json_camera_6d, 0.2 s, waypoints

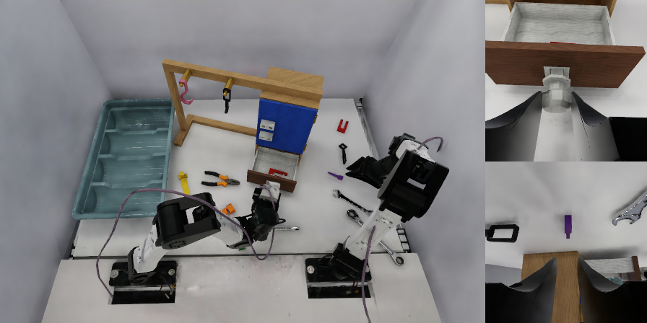R 397 39 1016, -35 34 88, -47 75 -47, 24. L 91 105 972, 24 -73 64, 97 20 -14, 33. Camera 942, 1 -53 -85
{"right": {"position": [0.397, 0.039, 1.016], "rotation": [0.812, 0.575, 0.102, -0.469, 0.746, -0.472], "gripper": 0.024}, "left": {"position": [0.091, 0.105, 0.972], "rotation": [0.025, -0.649, -0.760, 0.971, 0.196, -0.136], "gripper": 0.033}}

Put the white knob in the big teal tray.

{"right": {"position": [0.397, 0.039, 1.016], "rotation": [0.811, 0.575, 0.103, -0.469, 0.746, -0.473], "gripper": 0.024}, "left": {"position": [0.084, 0.120, 0.964], "rotation": [0.042, -0.658, -0.752, 0.969, 0.211, -0.130], "gripper": 0.000}}
